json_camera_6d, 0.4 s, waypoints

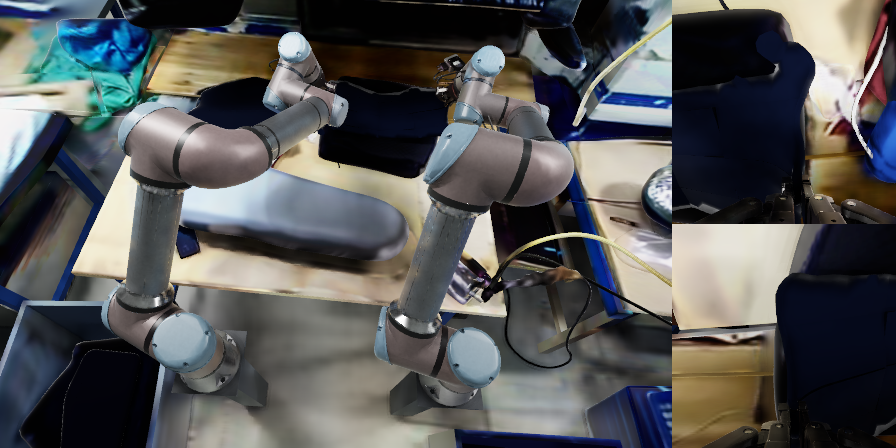R 371 -404 1262, -4 0 100, -99 -12 -4, 9. L -46 -429 1263, 21 5 98, -95 -24 21, 9. Camera 1041, 2 -51 -86
{"right": {"position": [0.371, -0.404, 1.262], "rotation": [-0.119, 0.993, -0.009, -0.992, -0.119, -0.039], "gripper": 0.009}, "left": {"position": [-0.046, -0.429, 1.263], "rotation": [-0.247, 0.969, 0.004, -0.947, -0.243, 0.212], "gripper": 0.009}}

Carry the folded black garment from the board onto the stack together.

{"right": {"position": [0.382, -0.399, 1.292], "rotation": [-0.118, 0.993, -0.010, -0.992, -0.118, -0.040], "gripper": 0.000}, "left": {"position": [-0.041, -0.425, 1.292], "rotation": [-0.248, 0.969, 0.004, -0.947, -0.243, 0.211], "gripper": 0.000}}
